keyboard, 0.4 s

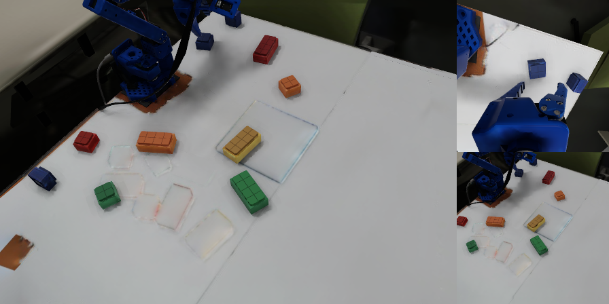R -108 475 679, 13 99 11, 33 -15 93, 49. Camera 536, -9 80 59, 99 11 0

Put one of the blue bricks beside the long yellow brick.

> a4 f5 w5 k2 q4 j2 x1
